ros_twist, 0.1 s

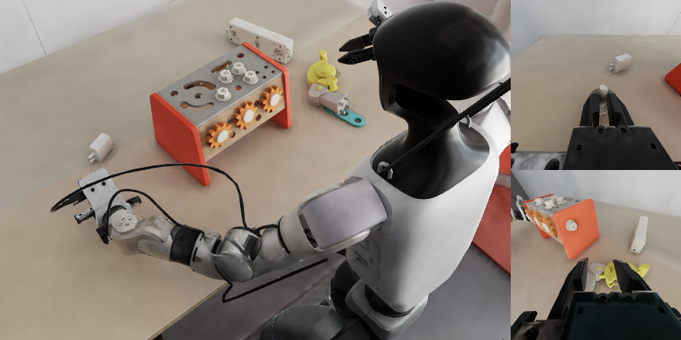R 375 -209 129, 56 72 -40, 76 -64 -8, 38. L 393 370 45, 95 5 -32, 5 -100 0, 11. Camera -220 415 780, 52 -35 -78, -55 -83 0

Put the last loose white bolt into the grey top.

right_twist: {linear: {x: 0.000, y: 0.000, z: 0.000}, angular: {x: 0.00, y: 0.00, z: 0.00}}
right_gripper: {position: 0.039}
left_twist: {linear: {x: -0.037, y: -0.034, z: -0.024}, angular: {x: 0.13, y: 0.61, z: -0.32}}
left_gripper: {position: 0.000}
